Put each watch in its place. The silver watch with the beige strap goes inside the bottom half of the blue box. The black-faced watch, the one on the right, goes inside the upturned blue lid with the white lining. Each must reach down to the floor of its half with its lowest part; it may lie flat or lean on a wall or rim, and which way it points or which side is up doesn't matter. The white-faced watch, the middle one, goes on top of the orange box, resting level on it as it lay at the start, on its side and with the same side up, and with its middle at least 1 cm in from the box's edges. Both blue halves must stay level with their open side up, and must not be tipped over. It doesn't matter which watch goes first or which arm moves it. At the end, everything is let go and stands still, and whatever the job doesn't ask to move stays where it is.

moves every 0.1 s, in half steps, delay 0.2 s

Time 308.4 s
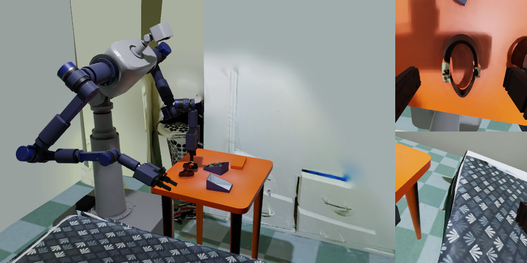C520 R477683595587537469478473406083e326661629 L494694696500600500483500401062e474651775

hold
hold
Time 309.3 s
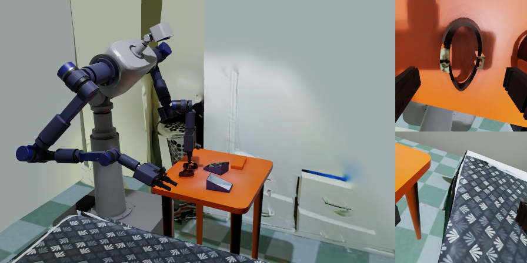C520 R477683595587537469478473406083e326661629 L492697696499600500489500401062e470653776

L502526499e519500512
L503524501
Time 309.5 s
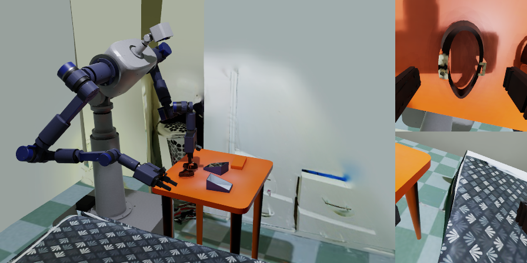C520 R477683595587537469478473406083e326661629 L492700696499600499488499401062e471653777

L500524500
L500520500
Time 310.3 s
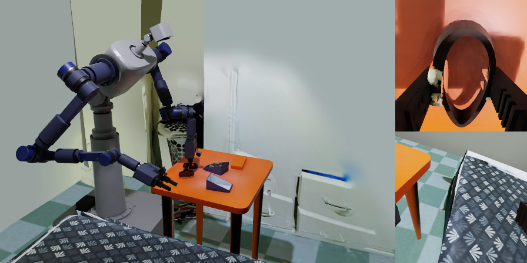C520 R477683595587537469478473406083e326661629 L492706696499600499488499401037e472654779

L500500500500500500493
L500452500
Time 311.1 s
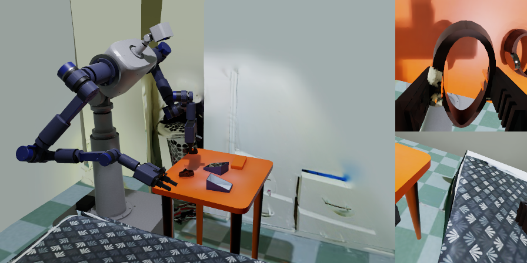C520 R477683595587537469478473406083e326661629 L492684697500600499488499401037e478648774

hold
L513502500500494500490e504498499
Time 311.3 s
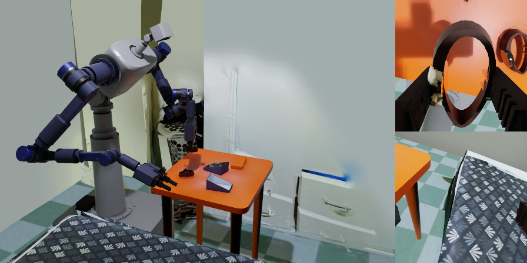C520 R477683595587537469478473406083e326661629 L492683696500600499488499401037e478648774

L551502499499474498490e512492498
L597502499499450496490e524484496
L634504505497430497490e534478494
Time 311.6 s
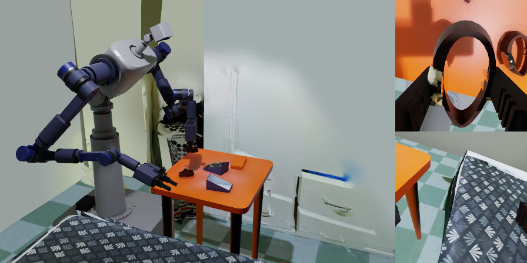C520 R477683595587537469478473406083e326661629 L495683696499600499493499400037e479647774

L657506515497418497490e540472494
L663510528497412499490e544468492
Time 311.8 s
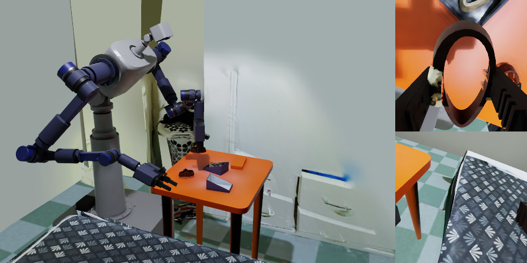C520 R477683595587537469478473406083e326661629 L507684697501600499516498401037e482646773

L657512534497410499490e544466492
L640514539498416501490e542464491
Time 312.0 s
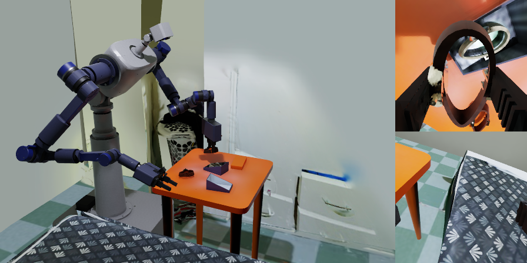C520 R477683595587537469478473406083e326661629 L524685699502600498547497412037e486643773

L616514539499426503490e536466493
L589514534499438503490e530470494
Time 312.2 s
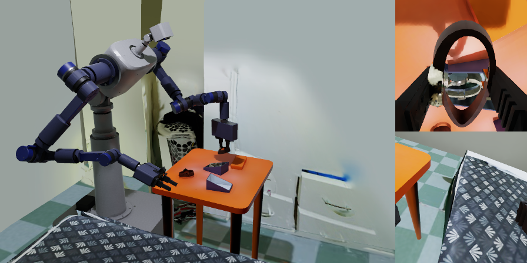C520 R477683595587537469478473406083e326661629 L540687703502600498574497432037e490639772

L563512526499454503490e522478496
L535508515501474502490e514486497
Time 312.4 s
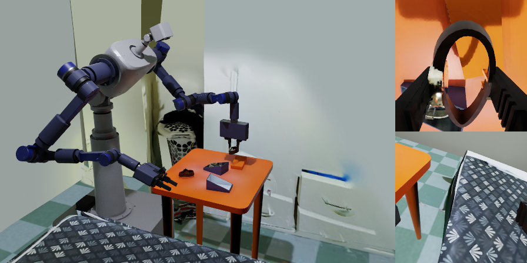C520 R477683595587537469478473406083e326661629 L551689707502600498589498454037e494636771

L512502504500492500490e506494498
hold
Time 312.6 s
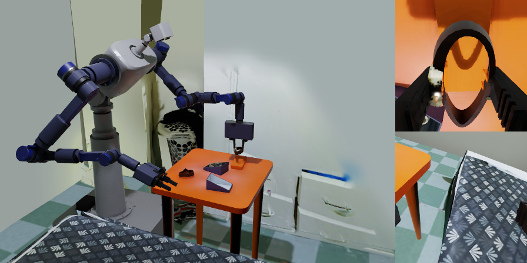C520 R477683595587537469478473406083e326661629 L557690709501600499595499468036e496634771

hold
hold
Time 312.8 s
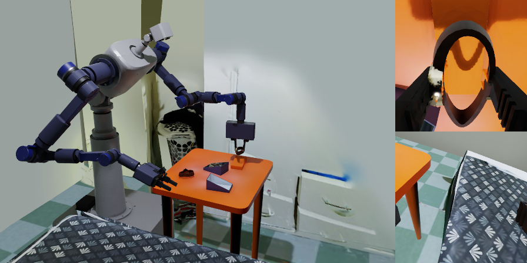C520 R477683595587537469478473406083e326661629 L558690710501600499595499470036e496633771

hold
L501510502
L501522502
L499528503500502500490
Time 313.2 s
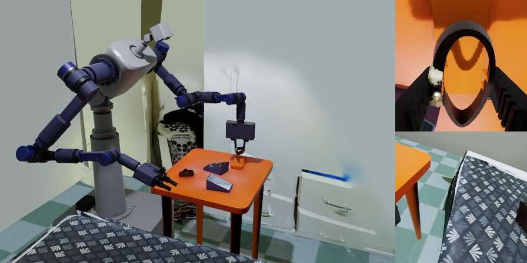C520 R477683595587537469478473406083e326661629 L558690709501600498595499470036e496633771

L499528503
L498528501500502500490
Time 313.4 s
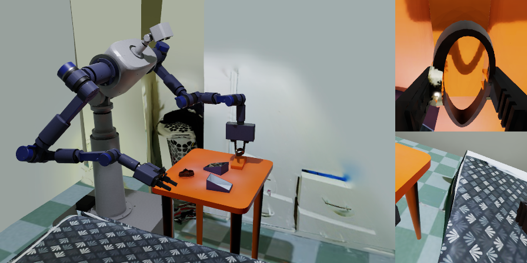C520 R477683595587537469478473406083e326661629 L558693709501600498595498470036e496634771

L498528501
L499524503
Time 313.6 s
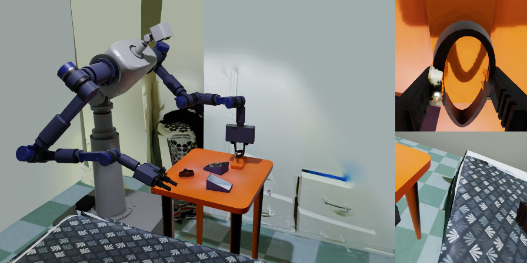C520 R477683595587537469478473406083e326661629 L557696709501600498595498469036e495635771

L501522502
L500512500500502500523
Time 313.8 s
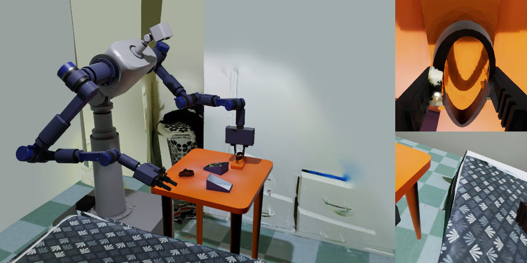C520 R477683595587537469478473406083e326661629 L557698709501600498595498469036e495635772

L500502500500502500523e507498508
L500500500500500500513e507498508
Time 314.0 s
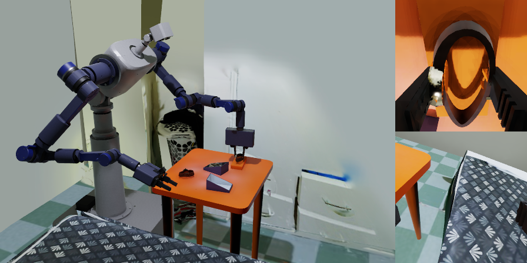C520 R477683595587537469478473406083e326661629 L557700710501600498595498468041e495636772

hold
hold
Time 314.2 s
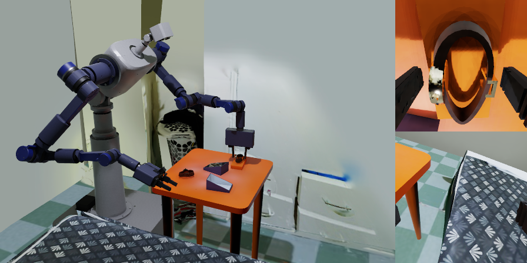C520 R477683595587537469478473406083e326661629 L557701710501600498595499468058e495636772

hold
L500452500
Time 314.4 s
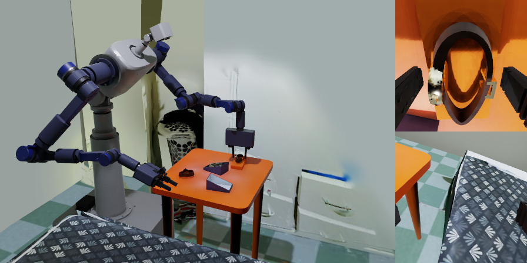C520 R477683595587537469478473406083e326661629 L558701710501600498595499468058e496635773

L500404500
L502386499
L500388500
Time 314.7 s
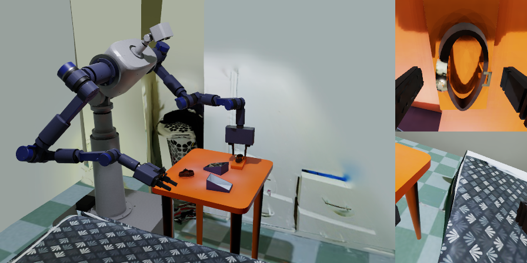C520 R477683595587537469478473406083e326661629 L557694710501600498595499468058e496635773

L501436497
L501482497
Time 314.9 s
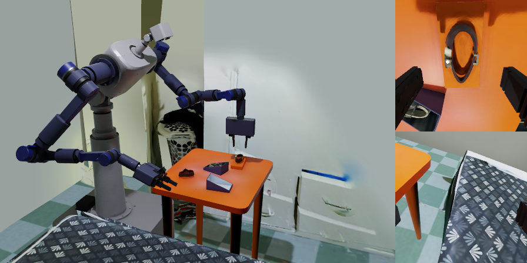C520 R477683595587537469478473406083e326661629 L558682710501600499595498468058e498632772

hold
hold
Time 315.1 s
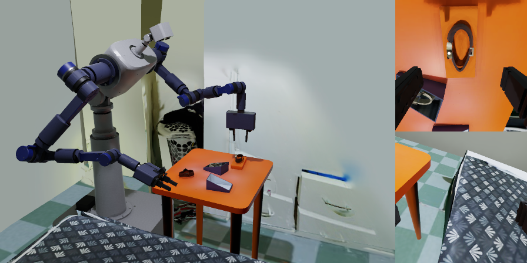C520 R477683595587537469478473406083e326661629 L558677710502600498595498468058e499630771

hold
R504502505503500501500e504502501
R514512521508498504500e515508499
R529522538515496505500e531516497
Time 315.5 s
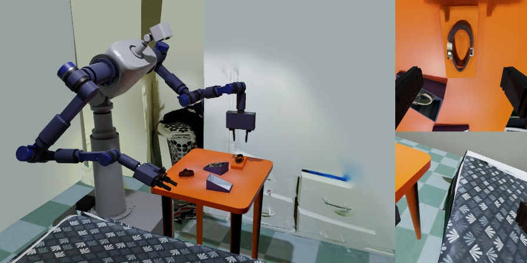C520 R477683595587537469478473406083e326661629 L558677710501600498595498468058e499630771

R541528560522496507500e547522496
R553532583526494512500e564528494
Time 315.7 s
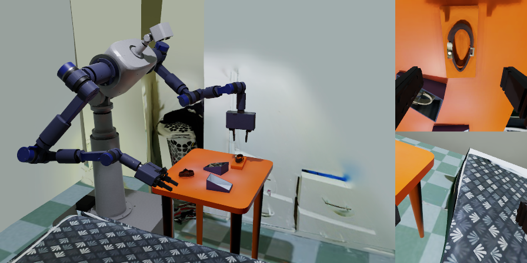C520 R479684598587540471479476405083e328662629 L558677710501600498595498468058e499630771

R559532604527488516500e578530493
R562526624530486519500e590530489
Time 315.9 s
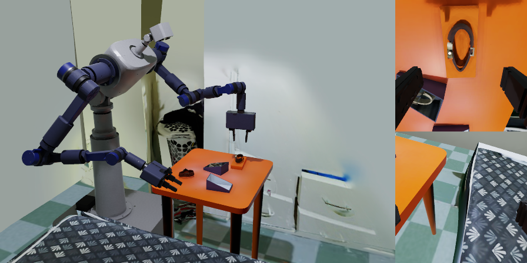C520 R483688606586545476482484403083e334665628 L558677710501600498595498468058e499630771

R559520640529484521500e601526486
R550512650523480523500e609522484
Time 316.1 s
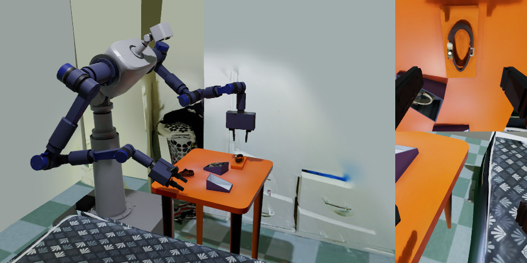C520 R489692618583553486487494401083e342668627 L558677710501600498595498468058e499630771

R536504651516476526500e613514482
R520498648510474528500e620508480
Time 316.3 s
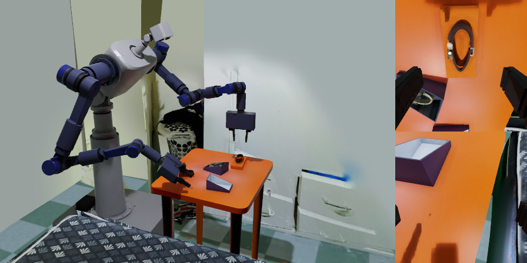C520 R496695637577563500495505400083e356671625 L558677710501600498595498468058e499630771

R504490635502476529500e621498477
R489490617494478530500e623490476
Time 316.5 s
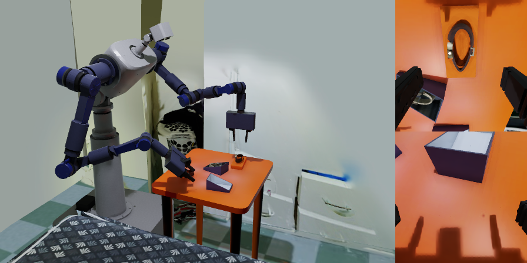C520 R498695650572569508502509400083e365672624 L558677710501600498595498468058e499630771

R478488591486478526500e619482476
R470488564479480525500e612474474
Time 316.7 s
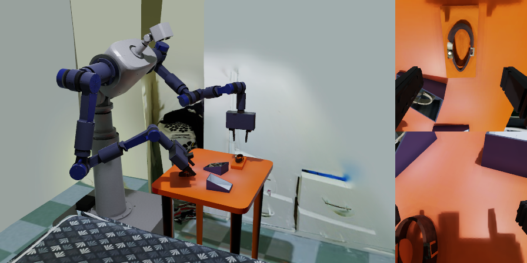C520 R497695664562577513509510401083e378671621 L558677710501600498595498468058e499630771

R467488538474486522500e604468477
R467488514470490517500e595466480
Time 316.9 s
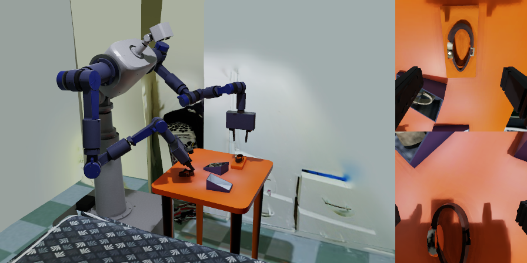C520 R494694672553584513517505402083e390669619 L558677710501600498595498468058e499630771

R471488498469492513500e582464481
R476488485470494511500e571466485
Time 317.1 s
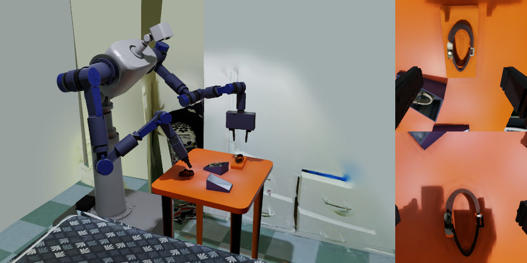C520 R490693675545589506521497402083e401666616 L558677710501600498595498468058e499630771

R482488481475498507500e557470486
R488490483482500504500e541476489
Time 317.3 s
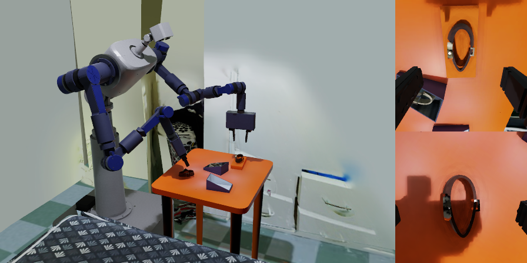C520 R487692675541591497524486404083e409662614 L558677710501600498595498468058e499630771

R494492489490498502500e521486494
R498496494e508496499
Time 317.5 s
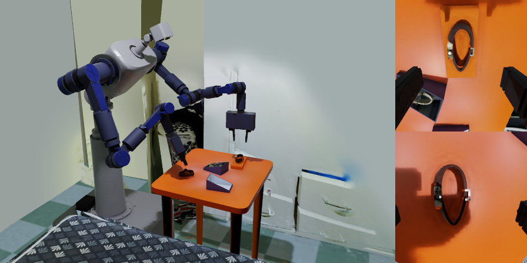C520 R485691673538592490525479405083e414660613 L558677710501600498595498468058e499630771

hold
hold
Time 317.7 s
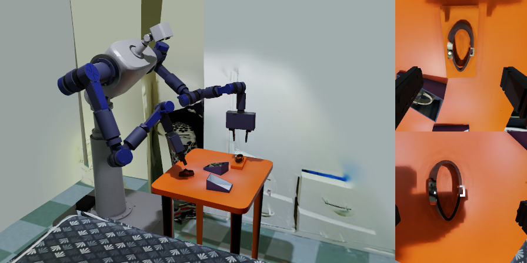C520 R484690672538592487525477406083e416658613 L558677710501600498595498468058e499630771

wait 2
R505510502502500512480
R508520504506500523480
